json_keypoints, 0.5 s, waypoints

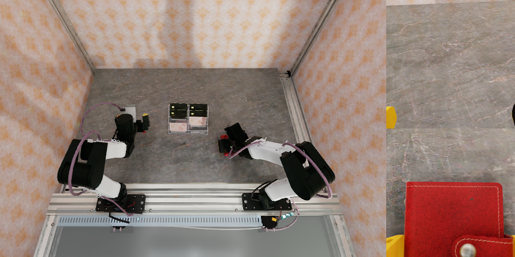R 267 -181 22, 49 7 -87, 12 -99 -1, 81. L 382 282 93, 90 7 -43, 6 -100 -4, 93. Camera -160 1 943, 49 0 -87, -1 -100 0
{"right": {"points": [208.1, -189.0, 125.9, 260.6, -130.5, 22.0, 273.1, -231.2, 21.2]}, "left": {"points": [274.2, 273.8, 144.3, 386.0, 226.1, 91.3, 378.9, 338.8, 95.2]}}

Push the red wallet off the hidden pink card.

{"right": {"points": [212.6, -240.1, 142.7, 265.8, -178.2, 42.1, 279.3, -274.7, 37.2]}, "left": {"points": [274.2, 273.8, 144.4, 386.1, 226.2, 91.4, 378.9, 338.9, 95.3]}}
